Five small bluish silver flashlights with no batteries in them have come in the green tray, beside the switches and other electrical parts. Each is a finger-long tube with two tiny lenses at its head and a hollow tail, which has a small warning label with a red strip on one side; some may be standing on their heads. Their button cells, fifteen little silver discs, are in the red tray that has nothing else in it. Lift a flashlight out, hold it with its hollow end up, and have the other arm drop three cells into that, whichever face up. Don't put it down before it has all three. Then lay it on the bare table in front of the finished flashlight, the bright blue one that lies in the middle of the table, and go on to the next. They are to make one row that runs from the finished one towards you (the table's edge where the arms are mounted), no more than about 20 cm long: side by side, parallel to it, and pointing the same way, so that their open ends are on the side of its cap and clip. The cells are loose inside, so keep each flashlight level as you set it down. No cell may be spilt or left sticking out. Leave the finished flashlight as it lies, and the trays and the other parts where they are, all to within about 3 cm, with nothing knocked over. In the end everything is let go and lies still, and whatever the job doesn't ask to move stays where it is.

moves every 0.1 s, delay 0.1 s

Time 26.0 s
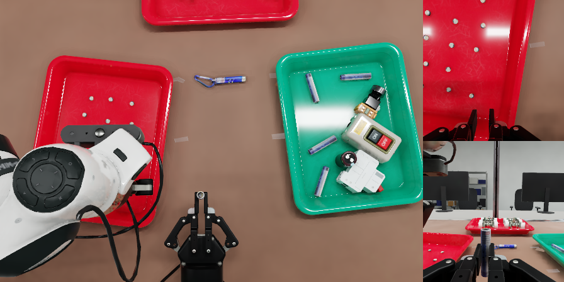C583 R490689247499500600600501501013e556589182 L451699249499600501600501502020e385554193

L486537501
L495533501
L500527501
L502522501
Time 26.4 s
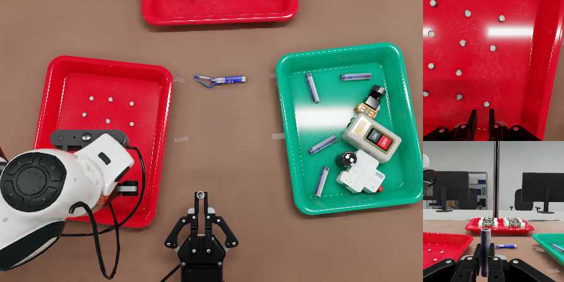C583 R490689247499500600600501501013e556589182 L445708249500600501600500501020e385556198

L503517501
L504513501
L505510502
L505509502
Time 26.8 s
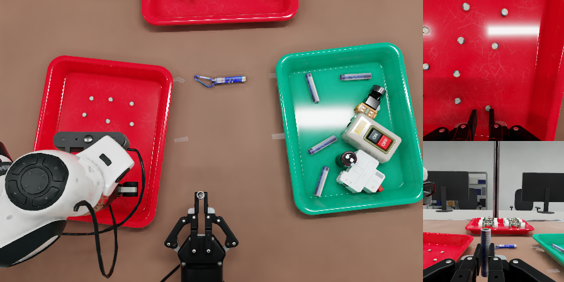C583 R490689247499500600600501501013e556589182 L444712248500600501600500500020e386558201

L505508502
L505507502
L505506502
L505506502
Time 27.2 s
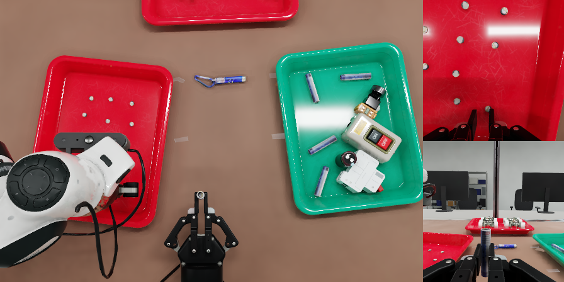C583 R490690247499500600600501501013e556589182 L445713248500600501600500500020e387558202

L505506503
L504505503
L503503502
L501501501
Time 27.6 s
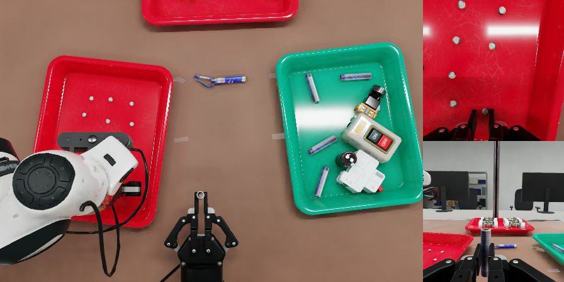C583 R490690247499500600600501501013e556589182 L446714249500600501600500500020e387559203

hold
L499498500
L499498500
L499498499
L499498499
L499498499
L499498499
L499498499
L499498500
L499498500
L499498500
L499498500
L499498500
L499498500
L499498500
L498498499
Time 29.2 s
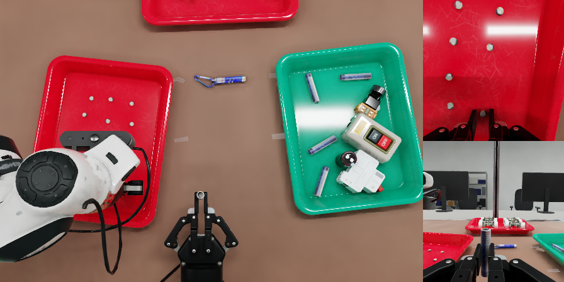C583 R490690247499500600600501501013e556589182 L446715249500600501600500500020e388560204

L498499499
L498500498
L498500498
L498500498
L498502498
L498503498
L499503498
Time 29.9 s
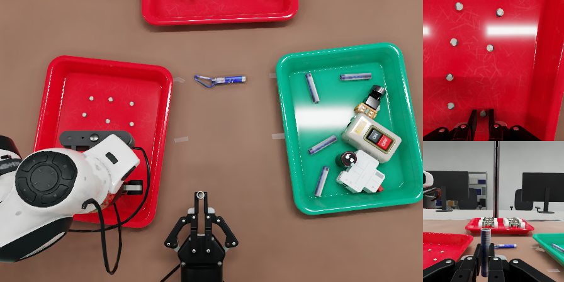C583 R490690247499500600600501501013e556589182 L446714249500600501600500500020e388560203

L499503499
L500502500
L500502500
L500502500
L500502500
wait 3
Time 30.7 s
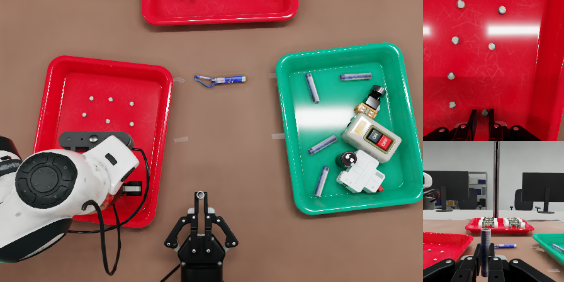C583 R490690247499500600600501501013e556589182 L445715249499600501600501500020e388560203

hold
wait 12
L501502501
hold
hold
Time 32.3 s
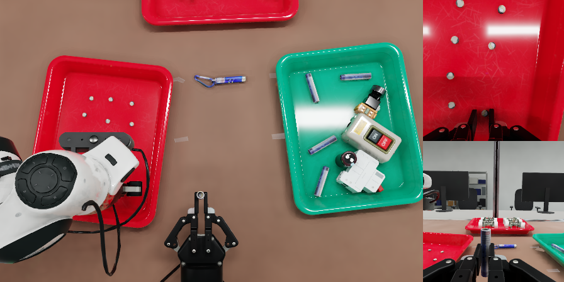C583 R490690247499500600600501501013e556589182 L446715249500600501600500500020e388560204

hold
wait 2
L501500501500500500482
L501500501500500500482
L501500501500500500484
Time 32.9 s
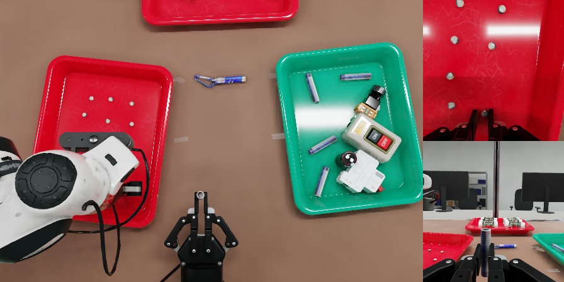C583 R490690247499500600600501501013e556589182 L446715249500600501600500500013e388560204

L501500501500500500495
L501500501500500500495
L501500501500500500495
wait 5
L499491499
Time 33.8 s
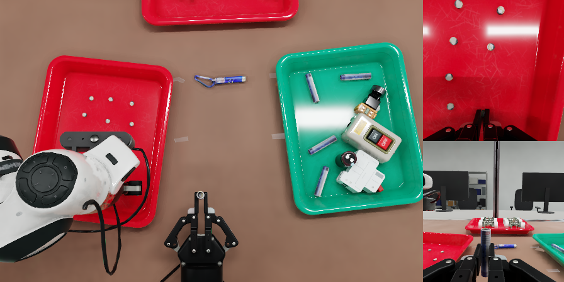C583 R490690247499500600600501501013e556589182 L446715249500600501600500500008e388560204

L500483499
L506462498
L512443496
L528426493
L540417491
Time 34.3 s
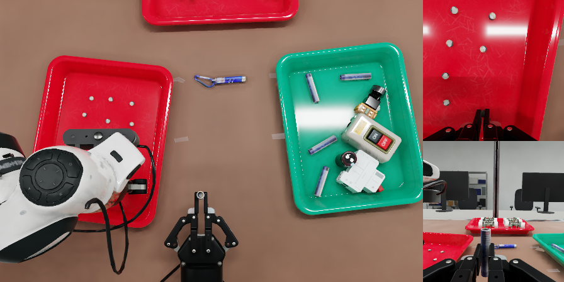C583 R490690247499500600600501501013e556589182 L450709249500600501600500501008e387558201

L550417489
L556421486
L560430485
L562436484
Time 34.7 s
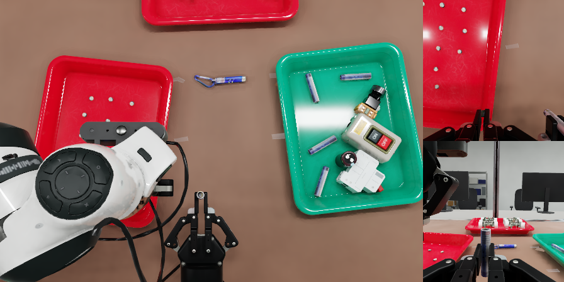C583 R490690247499500600600501501013e556589182 L466686248499600503600501500008e386553191

L557460486497499499493
L551482488496499499493
L538505491495500499493
L527521495495500500493
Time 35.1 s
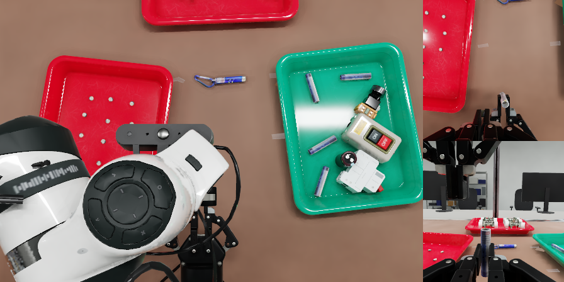C583 R490690247499500600600501501013e556589182 L482672245500600504600500500008e389554189

L517524499496500501493
L512520501
L510512501
L508506501
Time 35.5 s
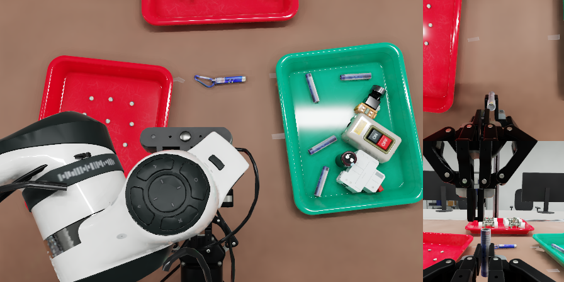C583 R490690247499500600600501501013e556589182 L487679244499600500600501501008e393557195

L506502501
L505500500
L504498500
L503498500
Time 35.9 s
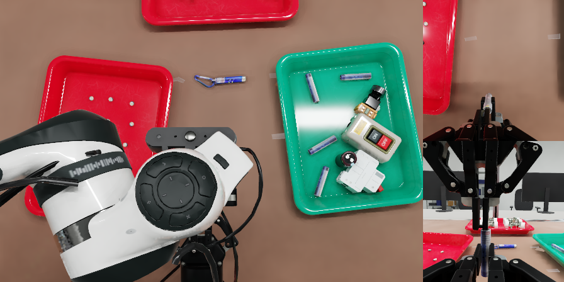C583 R490690247499500600600501501013e556589182 L488681244499600500600501501008e394559197

L503498501
L503498501
L503498501
L502498500
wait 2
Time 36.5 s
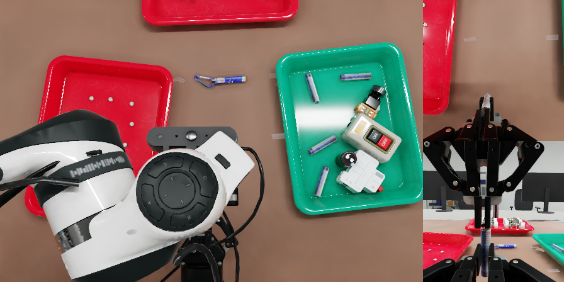C583 R490690247499500600600501501013e556589182 L489680244500600500600500501008e394559197

hold
hold
L501500500
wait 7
L500499500500501500514
L500499500500501500512
L500499499500501500512
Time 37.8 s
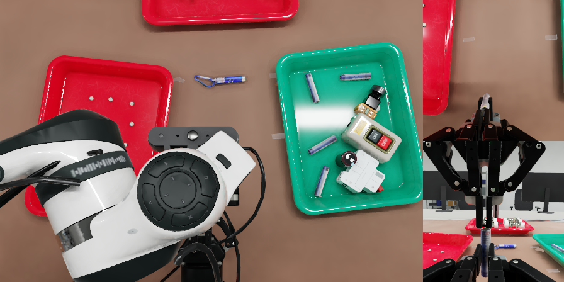C583 R490690247499500600600501501013e556589182 L489680245500600500600500500014e394559197

hold
hold
hold
hold
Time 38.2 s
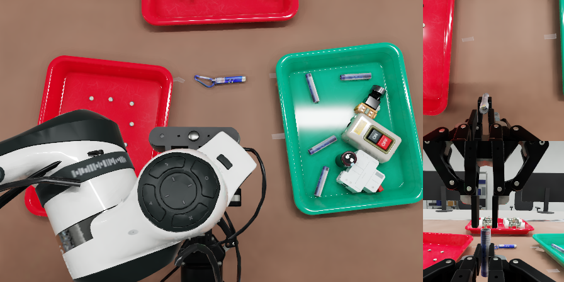C583 R490690247499500600600501501013e556589182 L490680244500600500600500500020e394559197

hold
L494492501
L489485501
L471486510
L453487519
L436506531
L425525537
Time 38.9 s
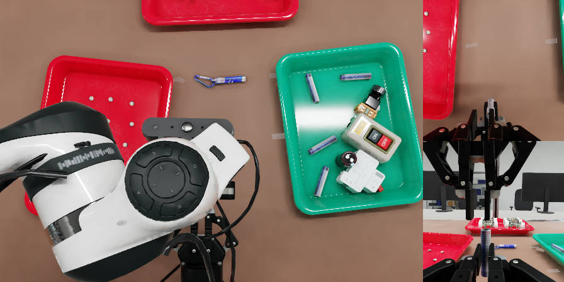C583 R490690247499500600600501501013e556589182 L485679249500600501600500498020e392558197

L423541539
L425550538499497499500
L433553534
L441555533
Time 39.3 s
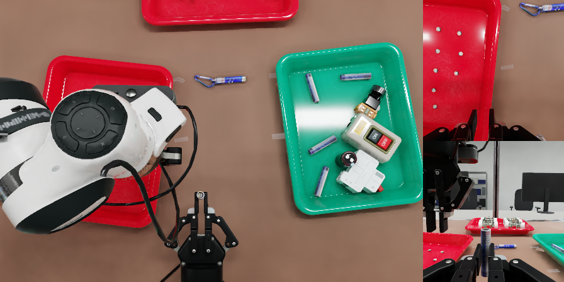C583 R490690247499500600600501501013e556589182 L463689263499600501600501499020e387558200

L457552524
L470549517
L483540507
L491532502
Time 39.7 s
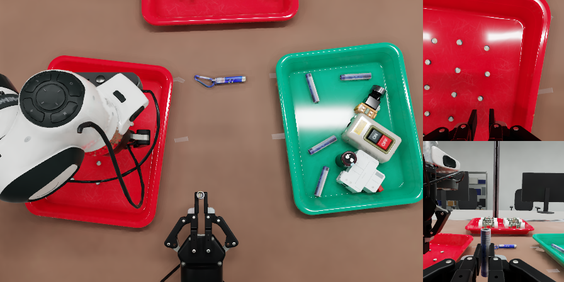C583 R490690247499500600600501501013e556589182 L450705271499600500600501500020e386562208

L495522500
L496515501
L496510502
L497507502
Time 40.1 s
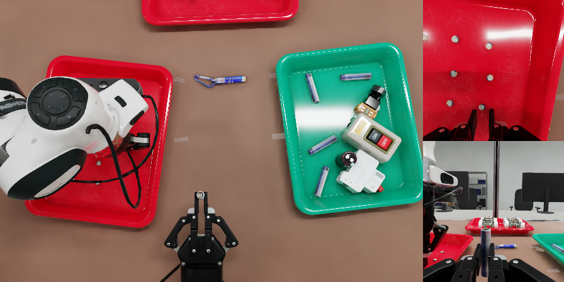C583 R490690247499500600600501501013e556589182 L449712270500600499600500499020e387566212

L497505502
L498505502
L498504502
L498503502
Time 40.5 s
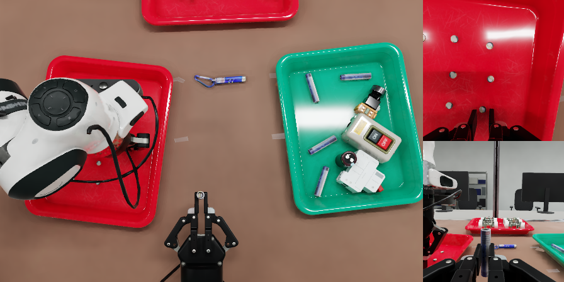C583 R490690247499500600600501501013e556589182 L449714271500600499600500499020e388566213

L498502502
L498502502
L498501501
hold
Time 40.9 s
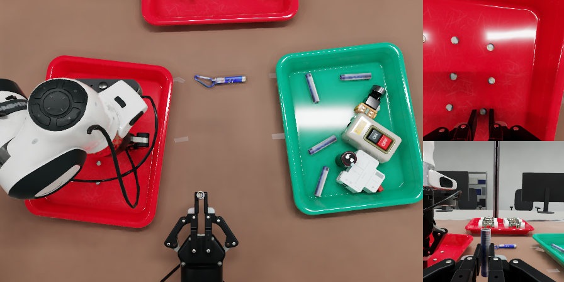C583 R490690247499500600600501501013e556589182 L449714271500600500600500499020e388567213

hold
hold
hold
hold
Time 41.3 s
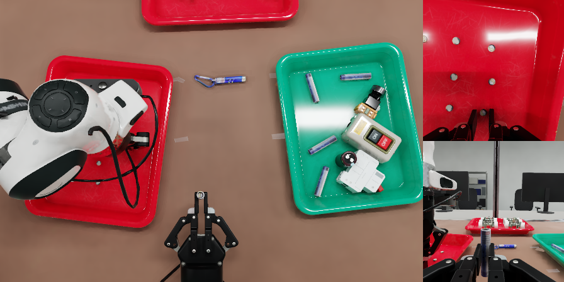C583 R490690247499500600600501501013e556589182 L449714271500600500600500500020e388567213

hold
L499501499
L499502499
L499502499
L499503499
L500502499
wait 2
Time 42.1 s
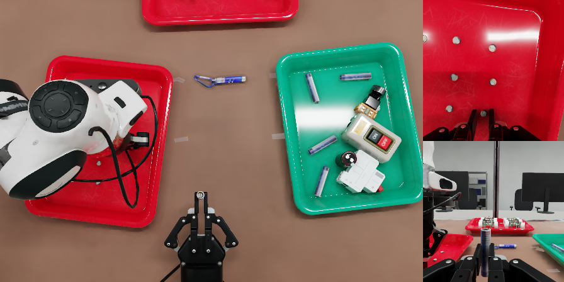C583 R490690247499500600600501501013e556589182 L448715271500600500600500500020e388567214

hold
hold
L500500499500500500482
L499500500500500500482
L499500500500500500484
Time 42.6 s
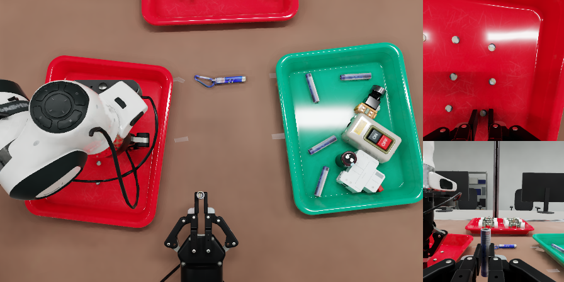C583 R490690247499500600600501501013e556589182 L449715271500600500600500500013e388567214

L499500500500500500495
L500499500500501500495
L500499499500501500495
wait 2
L500490499
L500481499
L507460494
L513440488
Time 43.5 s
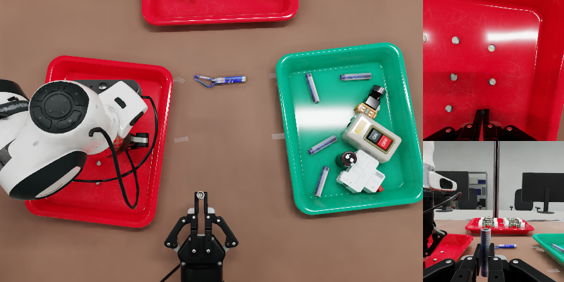C583 R490690247499500600600501501013e556589182 L449714271500600501600500500008e388566213

L528426474
L539420463
L548422454
L554426450
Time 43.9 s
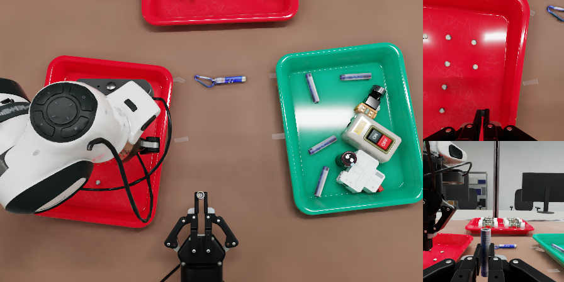C583 R490690247499500600600501501013e556589182 L458697266500600502600500498008e387560203

L557431450
L558435452497498499493
L555455460497498499493
L551474467497498499493
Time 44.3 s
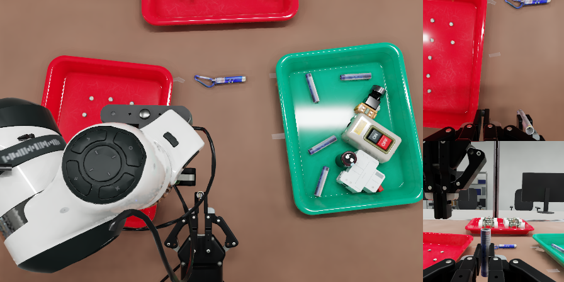C583 R490690247499500600600501501013e556589182 L475678251500600504600500498008e388554192

L539496478496498500493
L529512488496498500493
L521519497496499501493
L516520503496499501493
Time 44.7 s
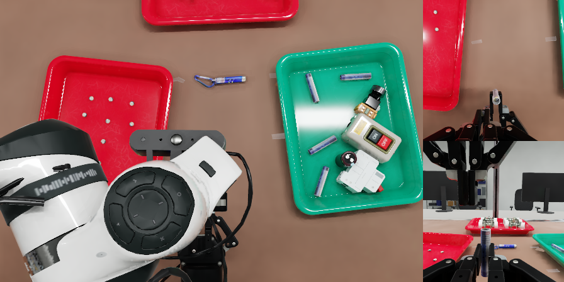C583 R490690247499500600600501501013e556589182 L485674243500600503600500499008e390555191

L515515506
L514510506
L512505505
L511502504
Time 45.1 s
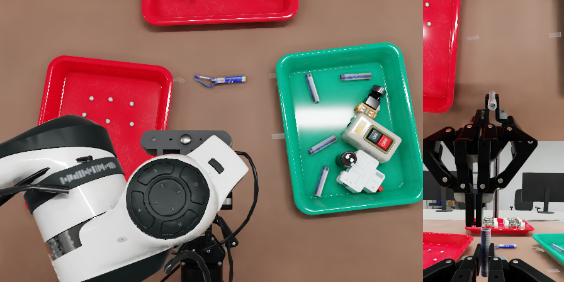C583 R490690247499500600600501501013e556589182 L487680243499600501600501500008e393557195

L510499504
L509498504
L509498504
L508498504
L508498504
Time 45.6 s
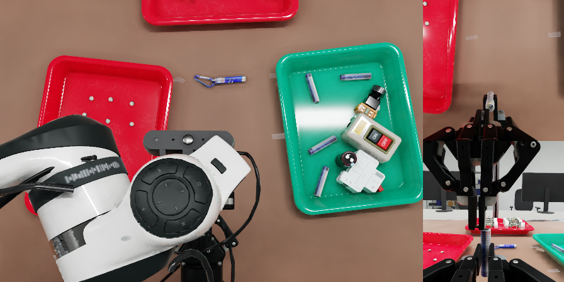C583 R490690247499500600600501501013e556589182 L487680243499600501600501500008e394558196

L507499504
L505500502
hold
hold
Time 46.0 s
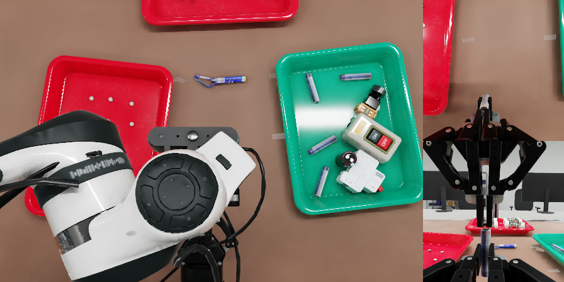C583 R490689247499500600600501501013e556589182 L490680244500600501600500500008e394559196

L498499499
L498498500
L498498500
L498498500
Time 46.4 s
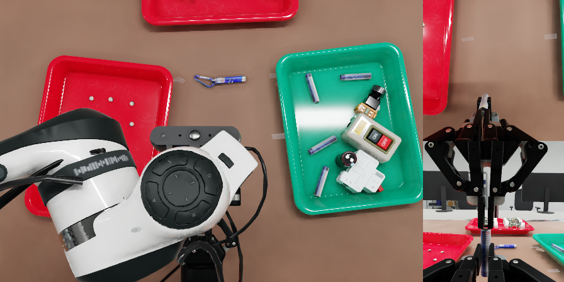C583 R490689247499500600600501501013e556589182 L490680244500600500600500500008e395559197

L498499499
L498499499
L498499499
L498499499
L498499499
L498499499
L498499499
L498499499
L498499499
L498499499
L498499499
L498499499
L498499499
L498500499
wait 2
